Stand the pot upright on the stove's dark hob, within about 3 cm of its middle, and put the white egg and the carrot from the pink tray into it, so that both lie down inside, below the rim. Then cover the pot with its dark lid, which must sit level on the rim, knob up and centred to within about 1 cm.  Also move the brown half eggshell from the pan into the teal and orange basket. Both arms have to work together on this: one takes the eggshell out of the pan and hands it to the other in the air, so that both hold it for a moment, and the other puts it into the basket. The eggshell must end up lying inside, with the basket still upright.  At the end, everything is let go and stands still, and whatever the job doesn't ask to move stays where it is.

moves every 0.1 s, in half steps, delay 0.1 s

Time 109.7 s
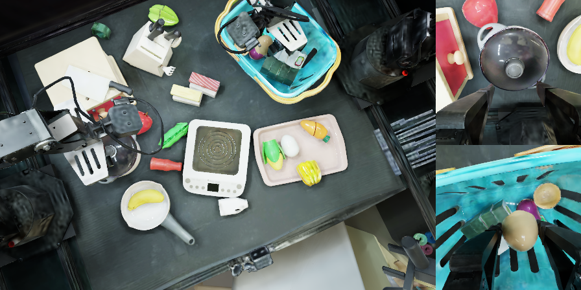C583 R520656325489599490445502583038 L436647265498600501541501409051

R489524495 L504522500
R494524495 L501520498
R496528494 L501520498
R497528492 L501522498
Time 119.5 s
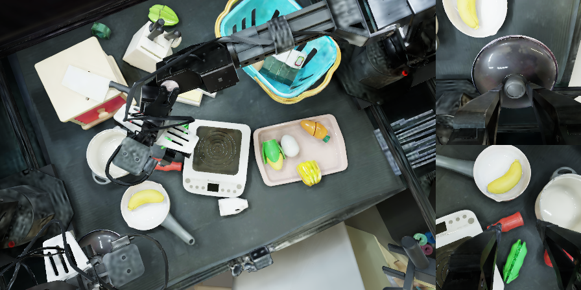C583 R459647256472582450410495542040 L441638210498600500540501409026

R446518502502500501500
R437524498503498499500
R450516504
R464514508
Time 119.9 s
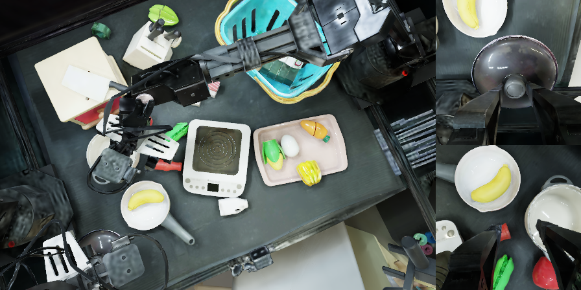C583 R451653254475583451408495540040 L441638210498600500540501409026

R469514506
R473524505
R480526506
R484510506
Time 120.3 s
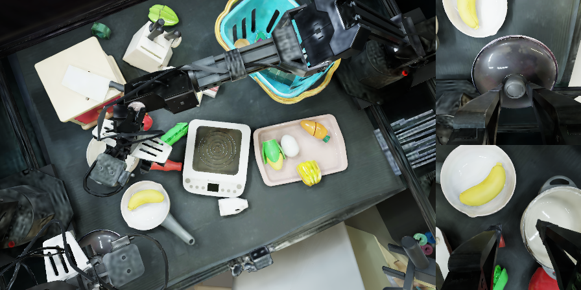C583 R448659253475584451408496539040 L441638210498600500540501409026

R487506505
R488506503
R488510501
R492504503
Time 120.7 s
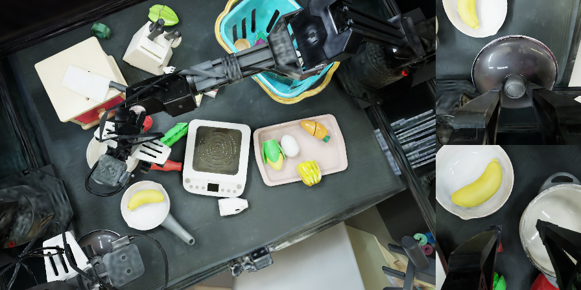C583 R446664253474584452409495540040 L441638210498600500540501409026

R492500503
R493502506
R494506504
R494506504
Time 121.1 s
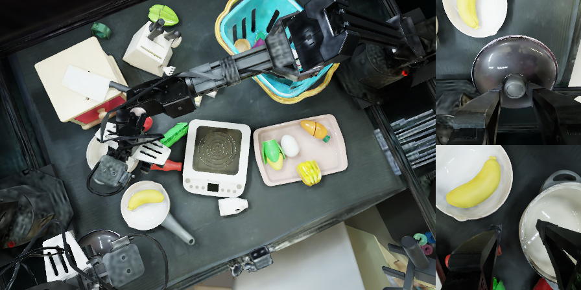C583 R446666252474583451409495540040 L441638210498600500540501409026

R495508502
R497504503
R497498503
R497492503
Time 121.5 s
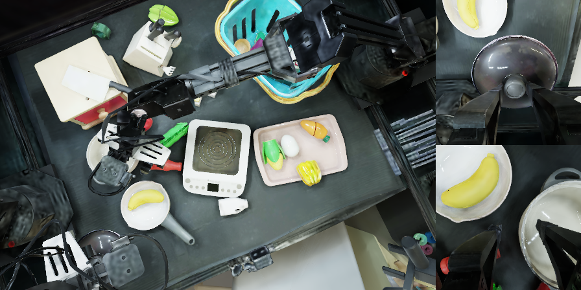C583 R445668252474583452409495541040 L441638210498600500540501409026

R497494503
R497492503
R497490503
R497488503
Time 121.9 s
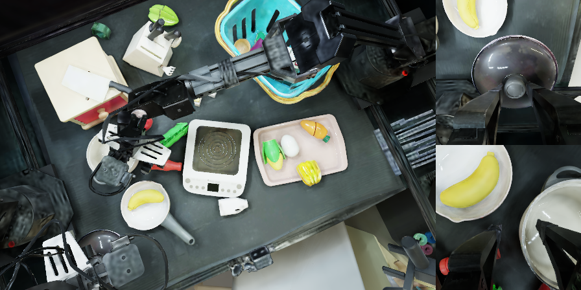C583 R445669252474584452409495541040 L441638210498600500540501409026

R497488503
R497488503
R497488503
R497490503
R497490503
R497490503
R497490503
R497490503499500502460
R497490503499500502460
R497490501499500502475
R499490502499500502495
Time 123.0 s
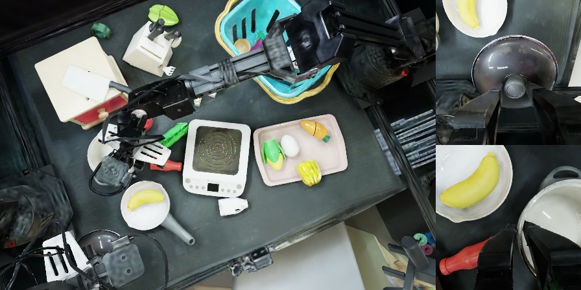C583 R445669252474583451409495540004 L441638210498600500540501409026

R499490502
R499490502
R499490502
R499478502
R499464502
R499444502
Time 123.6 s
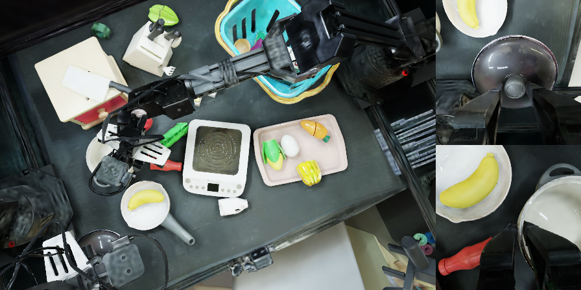C583 R445668252474583451409495540002 L441638210498600500540501409026

R497426503
R497408503
R497396501499502506499
R523394502498502508499
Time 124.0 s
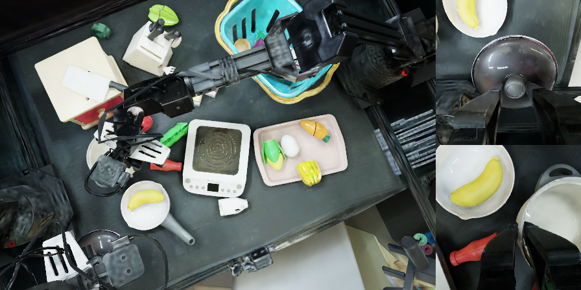C583 R446663253477584452408497540002 L441638210498600500540501409026

R552398502498500508499
R572416500498500508499
R581438495498500505499
R567454493
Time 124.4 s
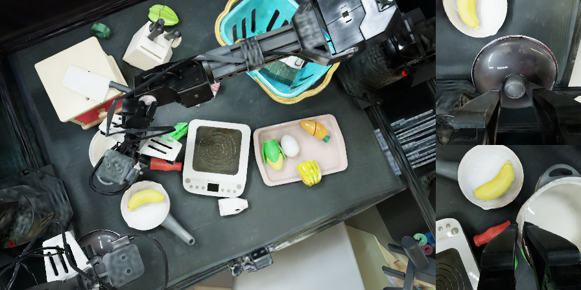C583 R455651254475584452409496541002 L441638210498600500540501409026

R568464496
R572468500
R564470501
R567474498
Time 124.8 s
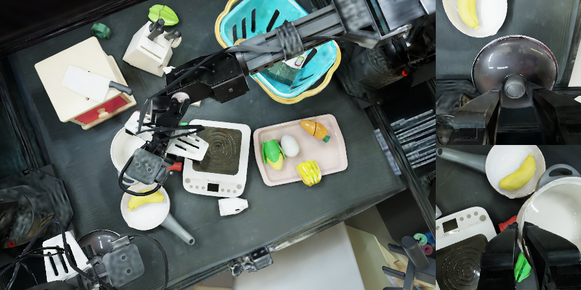C583 R468648254474584452409496541002 L441638210498600500540501409026

R575480499
R566480500
R570484497
R577490500
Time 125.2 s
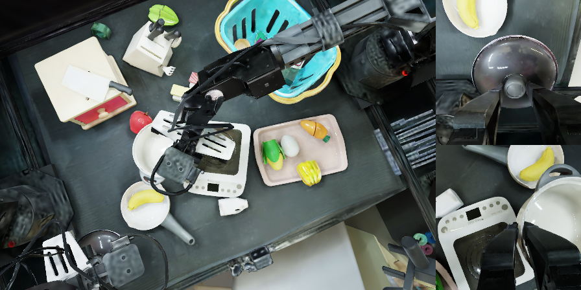C583 R480646254474584452409495541002 L441638210498600500540501409026

R566492500
R569496499
R566500500
R564502501
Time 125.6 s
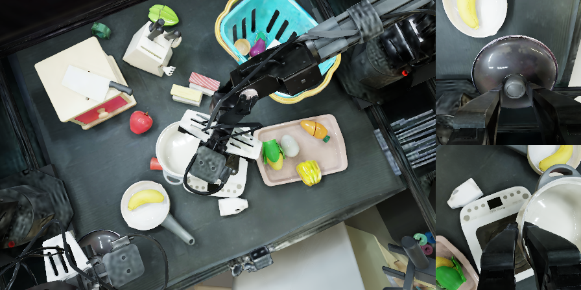C583 R492645254473583452409495541002 L441638210498600500540501409026

R543502498
R535506501
R530510501
R531510499
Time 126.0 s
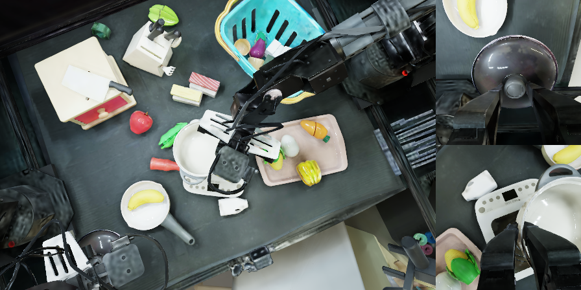C583 R499646254473583452409495541002 L441638210498600500540501409026

R527508499
R522508499
R518506499
R518506499
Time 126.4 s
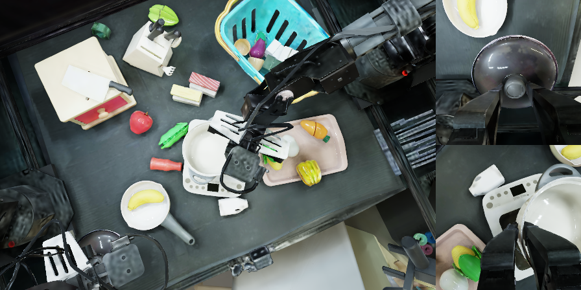C583 R504648255473583451409495541002 L441638210498600500540501409026

R518508499
R518506499
R512504499
R507502499
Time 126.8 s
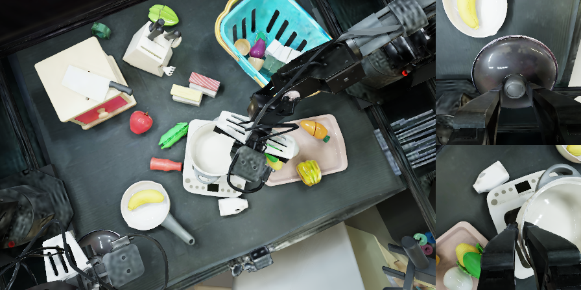C583 R506649255473583451409495541002 L441638210498600500540501409026

R503502499
R503502499
R503502499
R503502499
R503502499
R503502499
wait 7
R499512502505500504499
R498526505508500510499
R498534505508500510499
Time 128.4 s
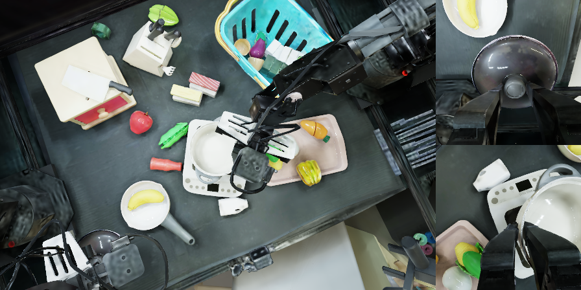C583 R507650255471583453409492540001 L441638210498600500540501409026

R497534507507500508499
R498528505506500505499
R500530504
R502530501
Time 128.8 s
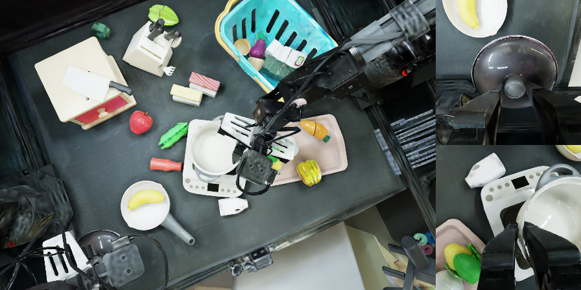C583 R506653256466583455410485540001 L441638210498600500540501409026

R502532501
R500532500
R502532501
R502532501
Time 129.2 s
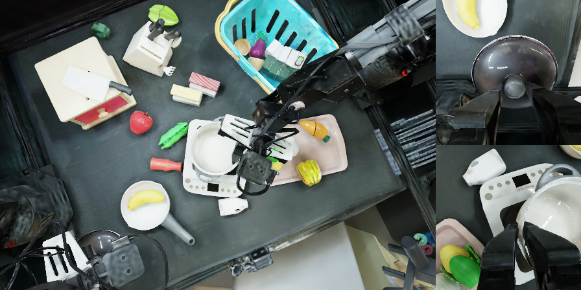C583 R506656256466583456410484539001 L441638210498600500540501409026

R502526501
R504520502
R504516502
R502514501
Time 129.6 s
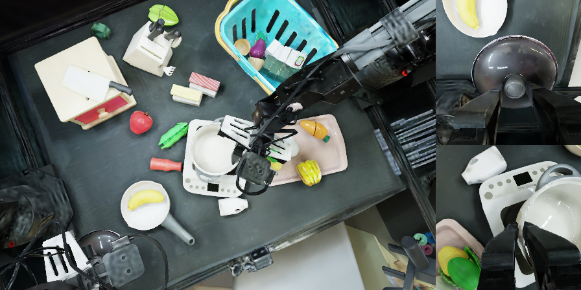C583 R506658256466583456410484540001 L441637210498600500540501409026

R502512501
R502512501
R502512501
R502512501
R502512501
R502512501
R502510501
R502508501
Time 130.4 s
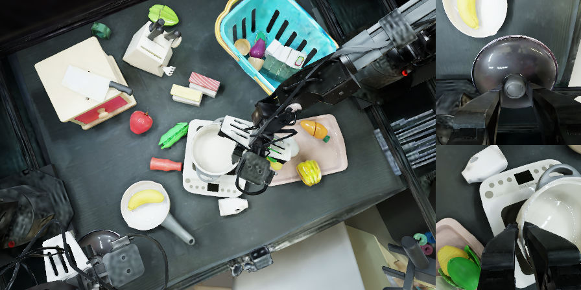C583 R506659256466583456410484540001 L441637210498600500540501409026

R500504500
hold
hold
R500502500499502497532
R500502500499502497532
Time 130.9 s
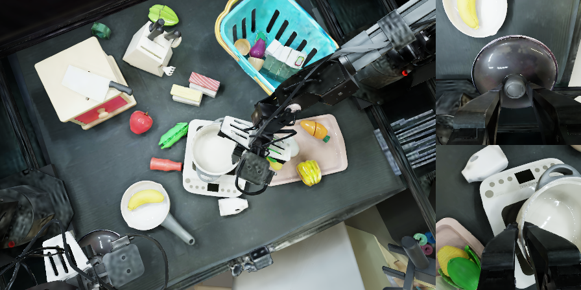C583 R506660256467584456409485540006 L441637210498600500540501409026

R498502499500502500522
R497500501500502500505
hold
hold
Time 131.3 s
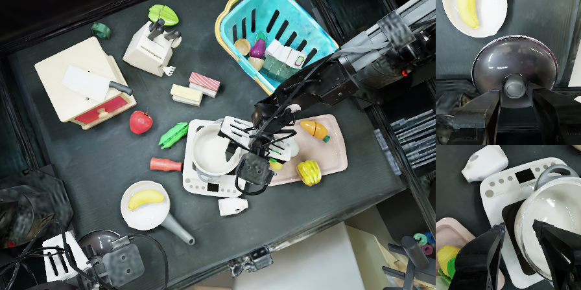C583 R506660256467584457409485540032 L441637210498600500540501409026

hold
R500486500
R502472501
R501450503
R499426502
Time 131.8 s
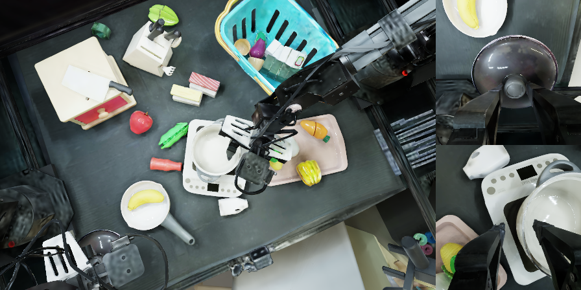C583 R507659257468585458410487540032 L441637210498600500540501409026

R498418504498496504500
R498418505500496504500
R510428511505484502500
R522438514513472501500
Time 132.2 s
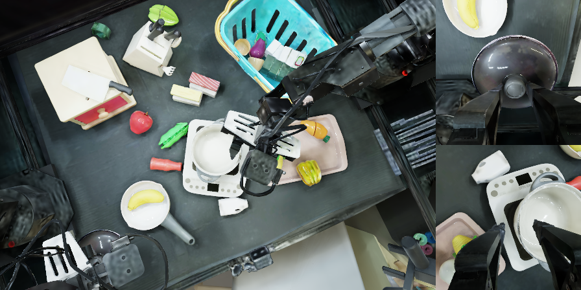C583 R509648256470585457408487537032 L441637210498600500540501409026

R534456522517464501500
R542468524517462501500
R546480523518462499516
R549486522518462499516
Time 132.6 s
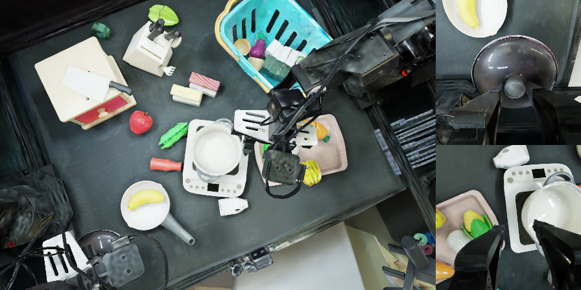C583 R517643259481590461402485514036 L441637210498600500540501409026

R552494521520462500509
R556500521519462498500
R561508521519460498500
R561510521519460498500
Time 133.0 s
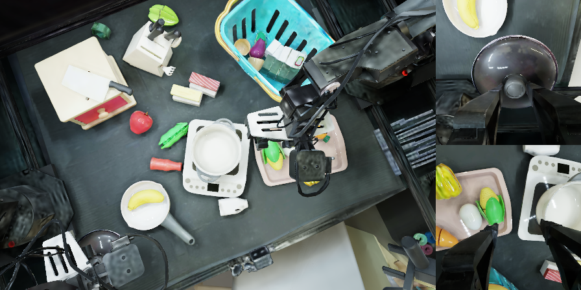C583 R526643263490594468402486489048 L441637210498600500540501409026

R559514520521460497500
R561516521521460497500
R558518522521458497500
R558520522521458497500
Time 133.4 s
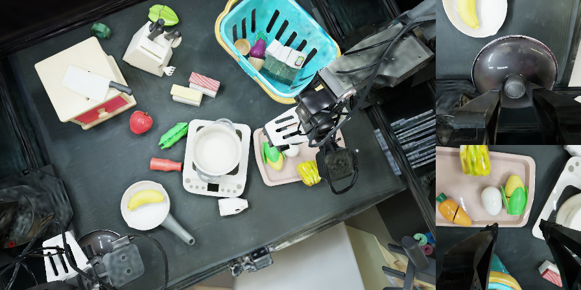C583 R537646266498598479407491464048 L441637210498600500540501409026

R558522522520460496500
R558522522520460496500
R556524521521460497500
R555528523522460495500
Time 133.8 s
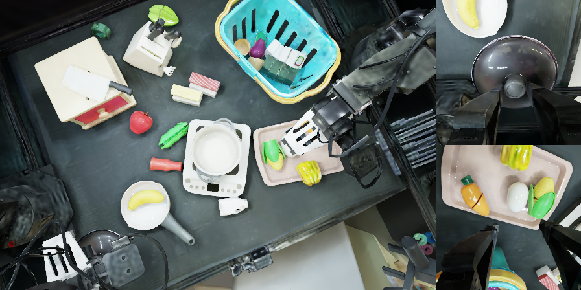C583 R547650270504600491419498442048 L441637210498600500540501409026

R536518517514472498500
R532518517512476497500
R532520517512476497500
R535522516515474496500
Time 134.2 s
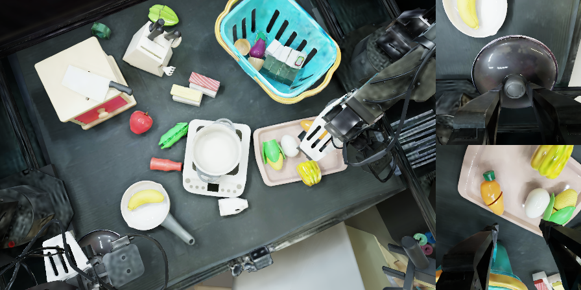C583 R554654273506600501430505429048 L441637210498600500540501409026

R524514511510482498500
R519514511508486497500
R517516512508486497500
R517518512508484497500
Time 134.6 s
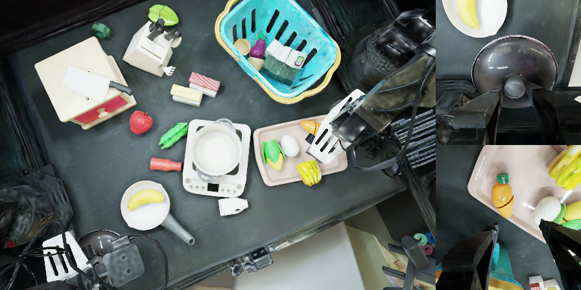C583 R558656275506600506438509422048 L441637210498600500540501409026

R517518512510486498500
R515518511511486496500
R517520510511486496500
R514518508508488497500
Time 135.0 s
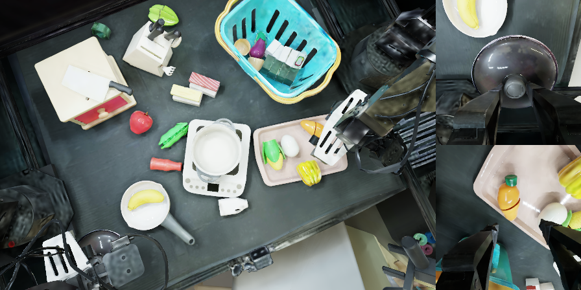C583 R560658276506599511444512418048 L441637210498600500540501409026

R511512509506492496500
R505508509503496497500
R506508507
R504506506
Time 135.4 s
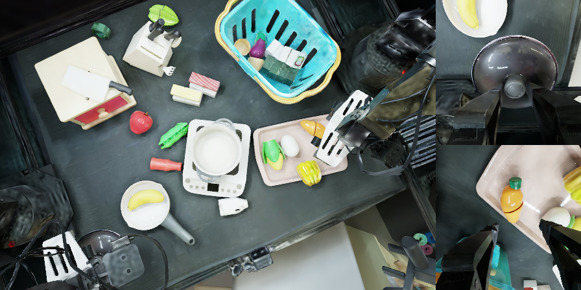C583 R561659276506599513447514416048 L441637210498600500540501409026

R504506506
R504506506
R504506506
R504506506
R504506506
R504504506
R502502505
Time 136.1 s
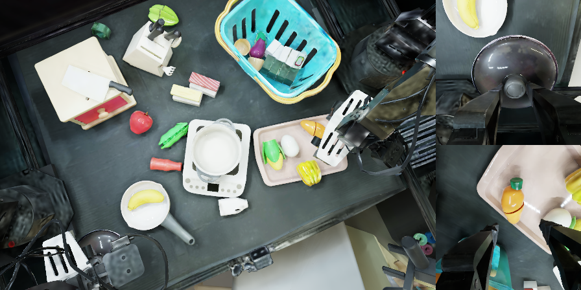C583 R561660276506599513447514416048 L441637210498600500540501409026

R502502505
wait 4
R504512502
R508522502
R511530501500498500500
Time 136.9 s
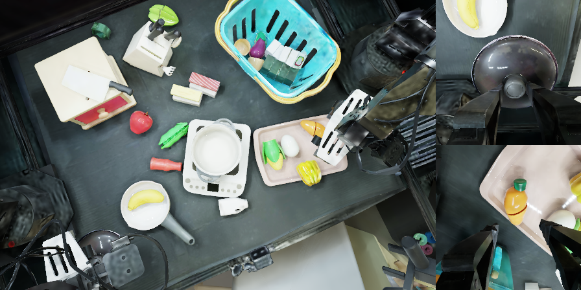C583 R562661277507599514448515416048 L441637210498600500540501409026

R512532499
R509532500
R506532501
R506528501
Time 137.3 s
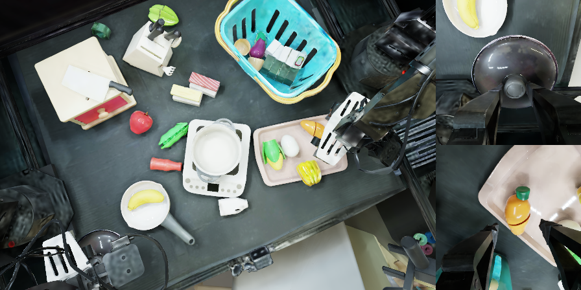C583 R564666278507599514449515415048 L441637210498600500540501409026

R504524500
R504520500
R503520499
R502520501
